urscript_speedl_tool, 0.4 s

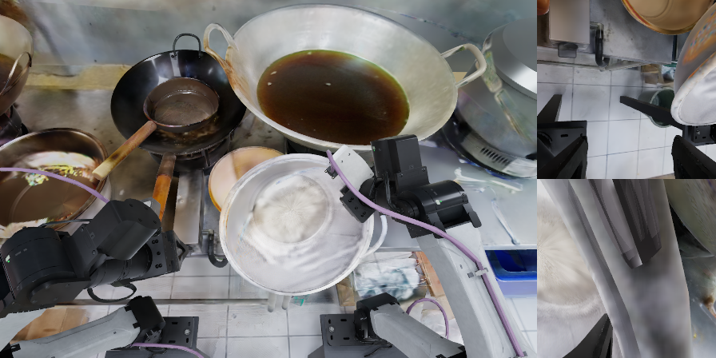R 185 555 355, -22 77 59, 71 -29 64, 16. L -169 562 210, 31 85 42, 92 -38 8, 54. Camera 856, 2 83 56, 100 -3 0

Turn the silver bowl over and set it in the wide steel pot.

speedl(in_tool([-0.056, -0.061, 0.050, 0.11, -0.34, 0.61]), a=5) # right
rq_move(255) # right
speedl(in_tool([0.000, 0.000, 0.000, 0.00, 0.00, 0.00]), a=5) # left
rq_move(100) # left
